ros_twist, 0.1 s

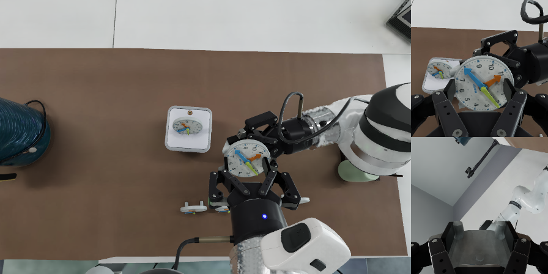R 488 -58 343, -30 95 2, -74 -22 -64, 69. L 472 -77 377, 67 -4 -74, -1 -100 4, 73. Camera 467 7 765, 14 -1 -99, 0 -100 1

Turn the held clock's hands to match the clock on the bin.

right_twist: {linear: {x: 0.000, y: 0.000, z: 0.000}, angular: {x: 0.00, y: 0.00, z: 0.00}}
right_gripper: {position: 0.048}
left_twist: {linear: {x: 0.006, y: 0.000, z: 0.000}, angular: {x: 0.03, y: -0.01, z: -0.01}}
left_gripper: {position: 0.073}
